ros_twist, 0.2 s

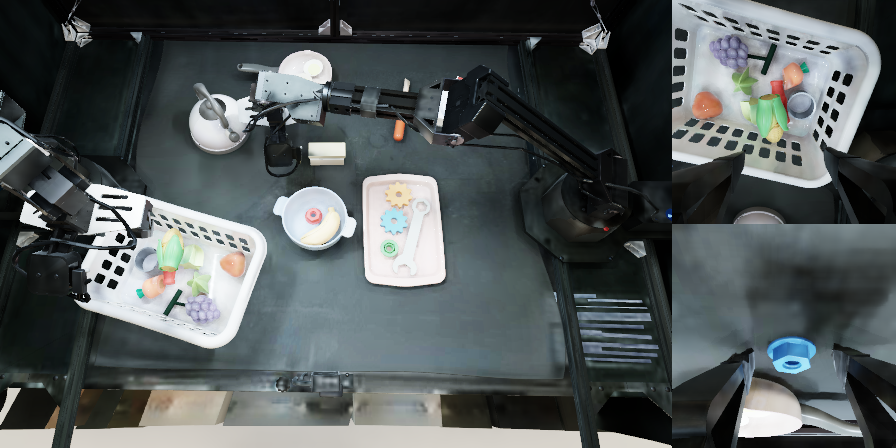R 210 102 14, 39 0 -92, -8 100 -3, 50. L -113 302 187, 0 0 -100, 3 100 0, 62. Camera -318 -13 784, 35 0 -94, 2 -100 0

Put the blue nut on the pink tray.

right_twist: {linear: {x: 0.004, y: 0.001, z: -0.014}, angular: {x: 0.00, y: 0.00, z: 0.00}}
right_gripper: {position: 0.051}
left_twist: {linear: {x: 0.000, y: 0.000, z: 0.000}, angular: {x: 0.00, y: 0.00, z: 0.00}}
left_gripper: {position: 0.063}
